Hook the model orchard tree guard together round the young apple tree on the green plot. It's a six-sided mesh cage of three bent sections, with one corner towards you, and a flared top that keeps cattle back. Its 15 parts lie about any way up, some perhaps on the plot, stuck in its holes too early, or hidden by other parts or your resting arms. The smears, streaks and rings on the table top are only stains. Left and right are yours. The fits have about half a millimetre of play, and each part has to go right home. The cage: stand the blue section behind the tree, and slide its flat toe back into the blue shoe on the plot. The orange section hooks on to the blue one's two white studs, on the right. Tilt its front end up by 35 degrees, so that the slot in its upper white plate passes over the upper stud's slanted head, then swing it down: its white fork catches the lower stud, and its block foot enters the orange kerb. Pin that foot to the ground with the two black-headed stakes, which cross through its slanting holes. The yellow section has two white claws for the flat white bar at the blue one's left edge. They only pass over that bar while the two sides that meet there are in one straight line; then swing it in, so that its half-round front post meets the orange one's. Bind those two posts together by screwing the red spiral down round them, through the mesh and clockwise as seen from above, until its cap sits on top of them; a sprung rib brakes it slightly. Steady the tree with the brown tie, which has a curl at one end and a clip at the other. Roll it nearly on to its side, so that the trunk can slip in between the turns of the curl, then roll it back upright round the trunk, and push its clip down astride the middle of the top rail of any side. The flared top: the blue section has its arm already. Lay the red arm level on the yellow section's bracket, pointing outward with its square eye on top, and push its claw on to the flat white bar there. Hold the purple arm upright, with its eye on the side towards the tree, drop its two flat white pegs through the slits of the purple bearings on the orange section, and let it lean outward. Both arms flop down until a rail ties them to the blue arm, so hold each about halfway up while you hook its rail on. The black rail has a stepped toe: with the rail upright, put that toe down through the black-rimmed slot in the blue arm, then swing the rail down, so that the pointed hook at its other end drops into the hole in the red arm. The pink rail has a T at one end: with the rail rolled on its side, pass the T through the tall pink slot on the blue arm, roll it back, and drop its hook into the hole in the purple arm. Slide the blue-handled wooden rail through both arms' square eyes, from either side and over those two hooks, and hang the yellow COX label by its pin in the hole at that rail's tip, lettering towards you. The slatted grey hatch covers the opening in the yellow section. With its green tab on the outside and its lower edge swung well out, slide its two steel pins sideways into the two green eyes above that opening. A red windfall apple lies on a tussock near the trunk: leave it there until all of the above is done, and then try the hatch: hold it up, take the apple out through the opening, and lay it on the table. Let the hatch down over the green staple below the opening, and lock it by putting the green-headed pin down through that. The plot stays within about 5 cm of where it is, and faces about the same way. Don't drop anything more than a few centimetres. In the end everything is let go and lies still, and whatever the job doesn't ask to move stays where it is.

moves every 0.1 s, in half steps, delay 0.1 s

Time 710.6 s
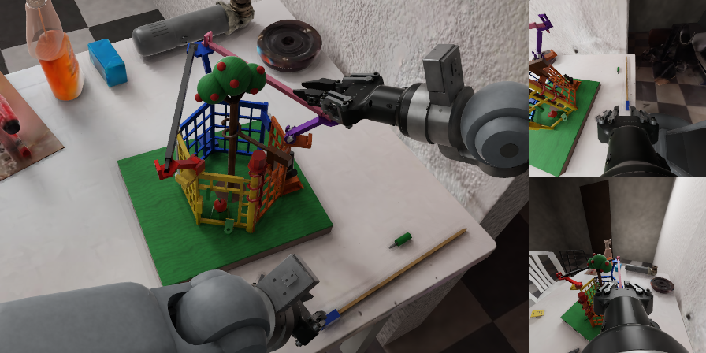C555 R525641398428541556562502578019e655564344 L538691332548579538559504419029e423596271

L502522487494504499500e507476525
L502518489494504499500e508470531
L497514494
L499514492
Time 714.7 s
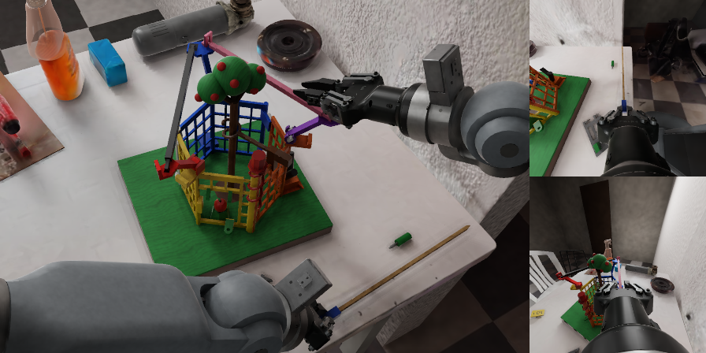C555 R525641398428541556562502578019e655564344 L543699334549580535556501417014e429592284

L446464482516498501490
L447468479516498499490
L443472478518500499490
L437476477518500499490e457492400
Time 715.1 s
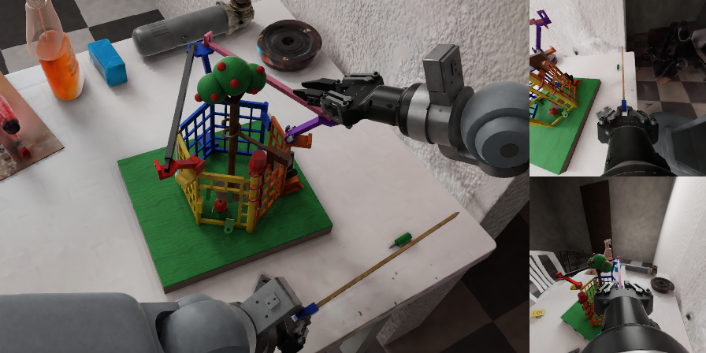C555 R525641398428541556562502578019e655564344 L529693330549574546556514418014e420587269

L465484484512500498490e473502432
L465486484510498500490
L450478485516500501490
L433478480518500501490
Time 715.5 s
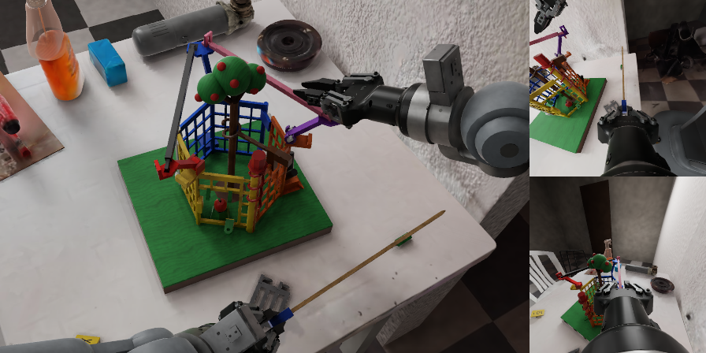C555 R525641398428541556562502578019e655564344 L520690327548570553556521420014e416585255

L461486487512500498490e486496425
L462486491512500500490e492498424
L447478489518502501490
L432478484518500501490
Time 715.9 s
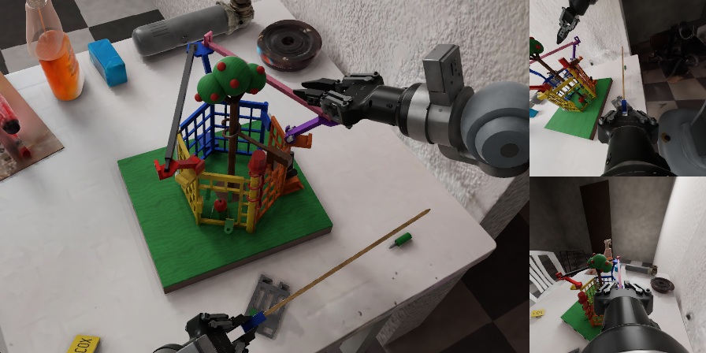C555 R525641398428541556562502578019e655564344 L509686323549562561555532423014e413583235

L456486494510498500490
L455486498513498502490
L442476494519502503490
L423480490519500505490
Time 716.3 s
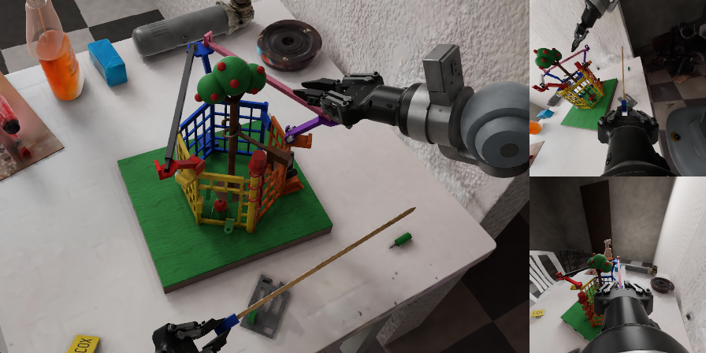C555 R525641398428541556562502578019e655564344 L500682321549557566554539425014e414581221

L451488499513500504490
L453488499511500502490
L442478494517502503490
L422478494520500507490
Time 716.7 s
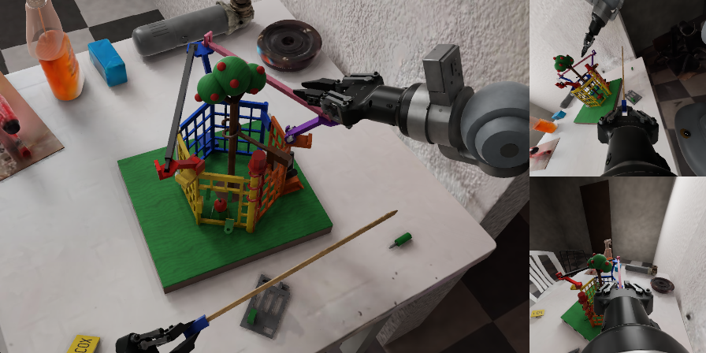C555 R525641398428541556562502578019e655564344 L490679319549551571552548429014e417580207

L449486497513500504490
L449486499513500506490
L438478495518502507490
L422478494518500509490
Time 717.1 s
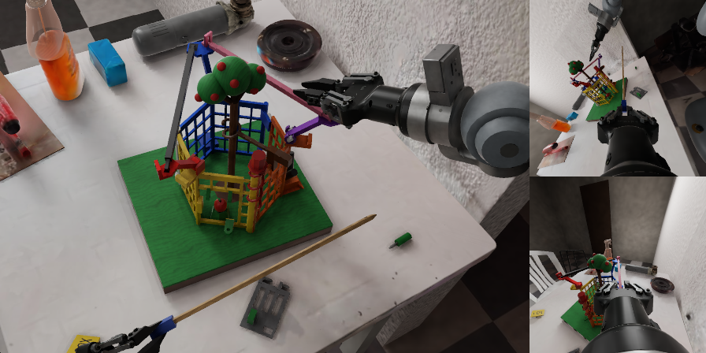C555 R525641398428541556562502578019e655564344 L479675317549544575549557434014e421579197

L447486498511498506490e507488484
L449484499511498506490e504484491
L444478494516502507490
L422476494518500511490
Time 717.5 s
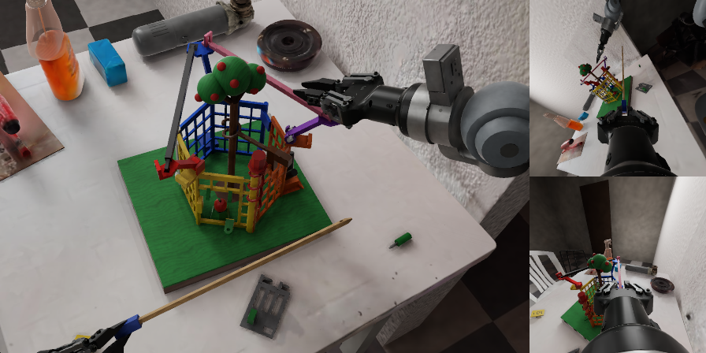C555 R525641398428541556562502578019e655564344 L467671316548538579545567441014e424578191

L448486495511500506490
R488486480493498493500 L447482502512498508490
R474470460487496486500 L439472501518500511490
R460448450487492486500 L423468500521498514490
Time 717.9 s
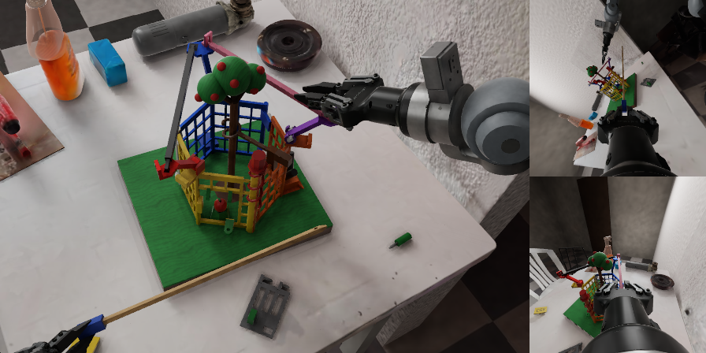C555 R523640394430548553562504578019e655562344 L458667315546533582541574447014e426577188

R472462469494494491500 L447482502512498510490
R472480469493494493500 L449480501512498510490e500490500
R469500453484494489500e476490515 L441468501519498513490e500488500
R459494445483492487500e467488518 L426472497519496515490
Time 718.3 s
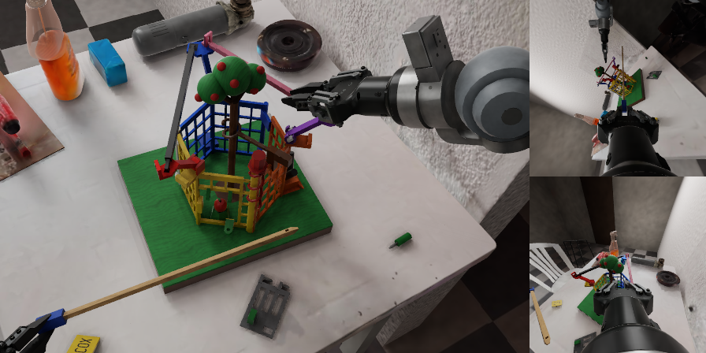C555 R517637385433560544559507580019e650556346 L445662314543527586534584457014e428577186

R473494464491494494500 L453482499510498508490
R471504465489496496500 L449480499510496510490
R467518451480496493500 L439470499517496515490
R455518443479494494500 L422468498519494517490
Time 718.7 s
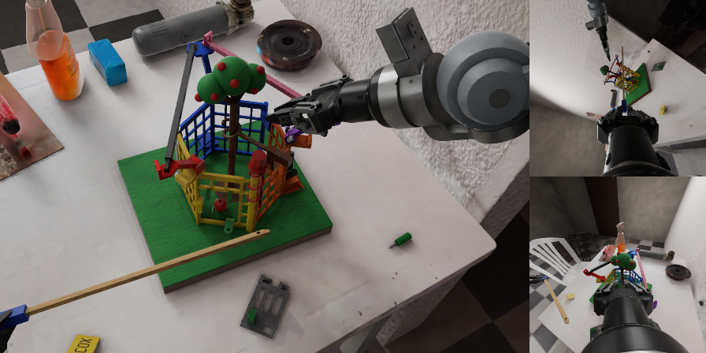C555 R511639375435568535557513581019e644555349 L434657314539522590527590466014e428576186

R472508471487498498500 L453482499512496510490e496490509
R471516473488500500500 L452482507512494510490e489488516
R462530462482500499500 L446480514515494514490
R453536454478500500500e453528531 L428474519517492517490
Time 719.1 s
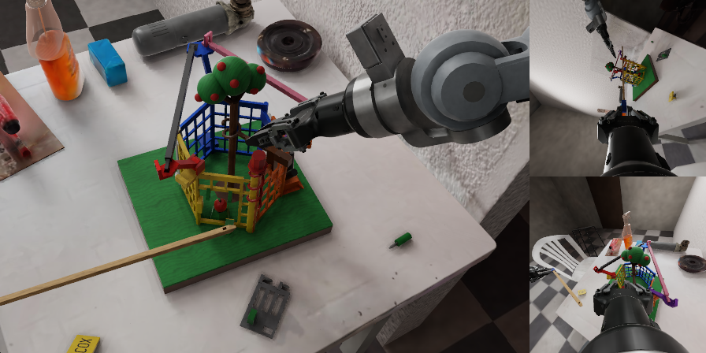C555 R505642369435571527557521580019e637555353 L425654315534517592521595475014e427576187

R455538455478502502500e458538528 L429478523517492517490
R459542455480504504500 L430478529517492517490
R464540458482504503500 L436480530517492515490
R476526472488502500500 L455486521512494510490e483498532
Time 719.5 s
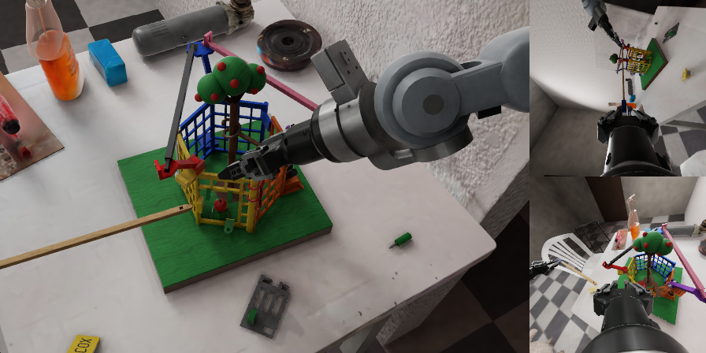C555 R497650359435573518558533574019e630560358 L412649320527508596511599488014e424577192

R480522479490504502500 L464490515508496509490e485498527
R480522479492504503500 L466490514510496508490
R483524477492502501500 L466488516510496508490
R487518482492502501500 L474494513507496505490
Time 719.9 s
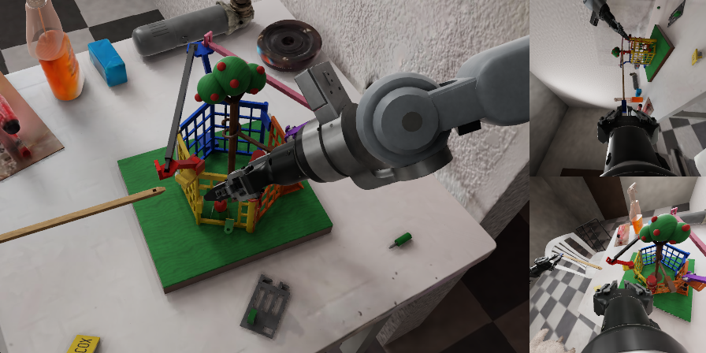C555 R494655355434574515559539571019e625564360 L405647323524504597505600495014e421577197

R488514488494504501500e491524506 L479494510505496505490
R490512490e493522505 L483494509505498503490
R490510490496502501500 L485492507505498503490
R493508493 L487494506
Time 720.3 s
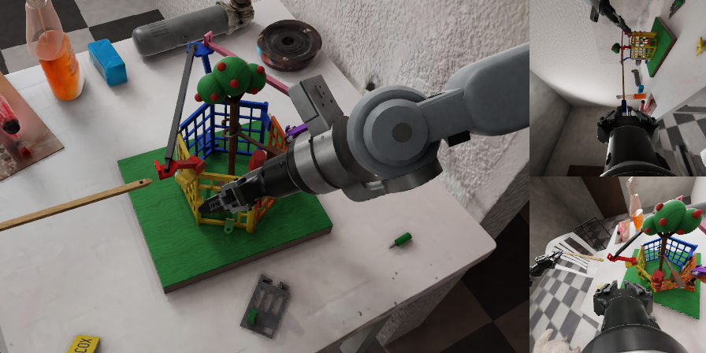C555 R492657353434574514560541569019e623567361 L402647324522502597503600497014e420578199

R493506495496502503500 L489494506504498501490
R493506493 L489492508505498503490
R493508493 L489496508
R495504495 L493496505
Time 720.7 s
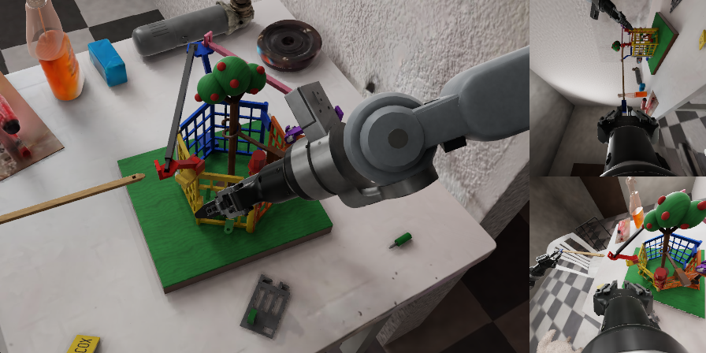C555 R491658351433573513560542568019e622569362 L400646325521501598501600499014e420578200

R498502498 L497496505
L499494504
L501494504
L501494504
L501494504
L501494504
L501494504
L500496502
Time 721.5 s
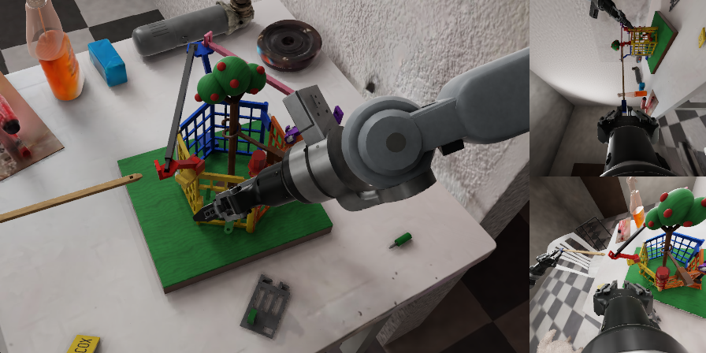C555 R491659351433573513560542568019e622569362 L399646325521501598501600499014e420578201

L500496502
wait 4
L505502503
L509504506502500500490
L511506506
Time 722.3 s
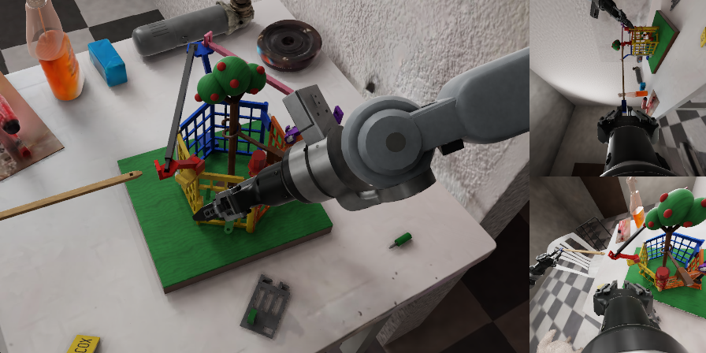C555 R491659351433573513560542568019e622569362 L400646326521500598501600500014e420579201

L511508504
L511506504
L513508504502500498490
L509508502
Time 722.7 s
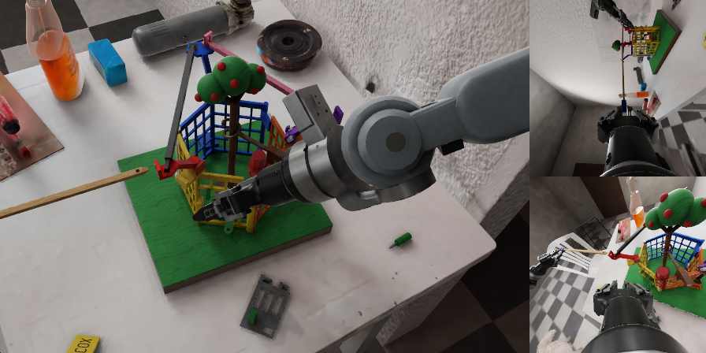C555 R491659351433573513560542568019e622569362 L402646327521498598502600501014e419579202

L504506499
hold
L500504498
L500504498
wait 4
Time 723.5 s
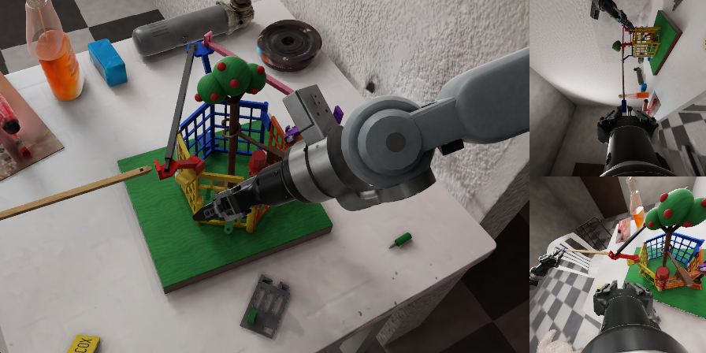C555 R491659351433573513560542568019e622569362 L403647327521498598502600501014e419579203

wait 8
L502500502
hold
hold
hold
hold
hold
hold
L504502501
L507500503
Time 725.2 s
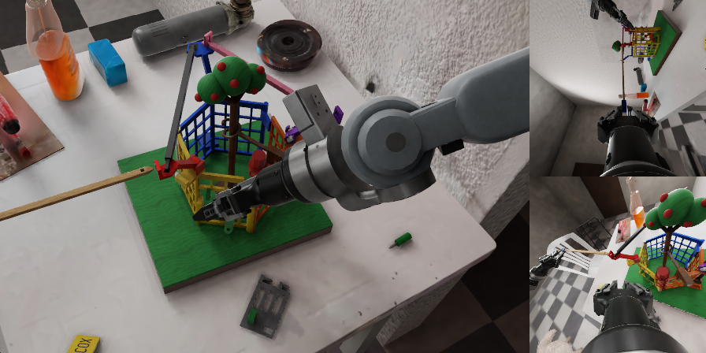C555 R491659351433573513560542568019e622569362 L403647327521498598502600501014e419579203

L509502504
L509500502
L511500504
L511500502
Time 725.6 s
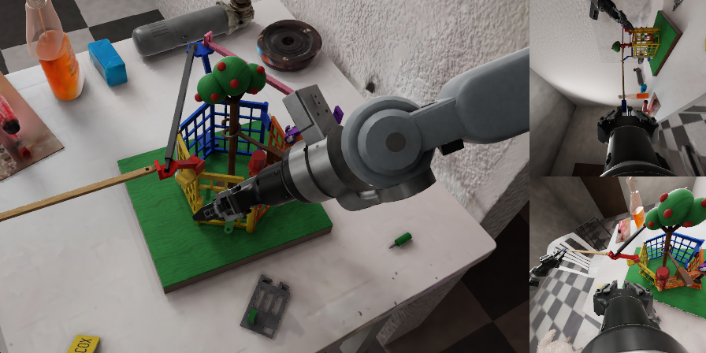C555 R491659351433573513560542568019e622569362 L405647328521498598502600501014e419579203

L509500502
L507500503
L507498503
L507498503
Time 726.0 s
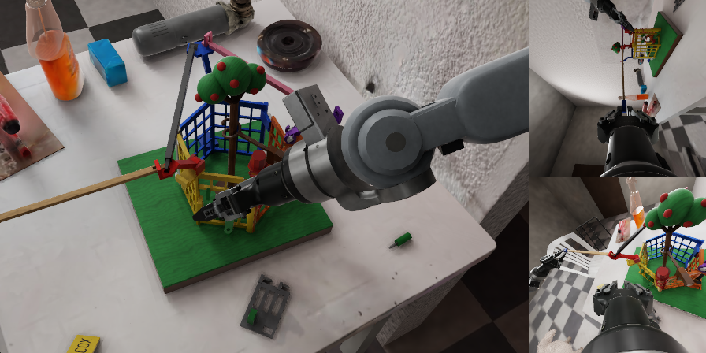C555 R491659351433573513560542568019e622569362 L407648329521498598502600501014e419579203

hold
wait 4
L502498500
L504498501
L507500503
